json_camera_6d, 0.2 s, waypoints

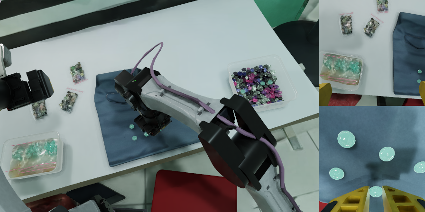R -1 68 737, 15 46 88, 76 -62 20, 13. L -305 -21 529, -5 1 100, 94 -34 5, 94. Camera 725, -12 -45 -88
{"right": {"position": [-0.001, 0.068, 0.737], "rotation": [-0.635, -0.636, 0.438, 0.758, -0.621, 0.199], "gripper": 0.013}, "left": {"position": [-0.305, -0.021, 0.529], "rotation": [-0.338, -0.941, -0.003, 0.940, -0.338, 0.050], "gripper": 0.094}}

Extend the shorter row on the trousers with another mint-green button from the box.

{"right": {"position": [-0.005, 0.073, 0.744], "rotation": [-0.637, -0.638, 0.434, 0.759, -0.617, 0.206], "gripper": 0.008}, "left": {"position": [-0.305, -0.021, 0.529], "rotation": [-0.339, -0.941, -0.003, 0.940, -0.339, 0.050], "gripper": 0.094}}
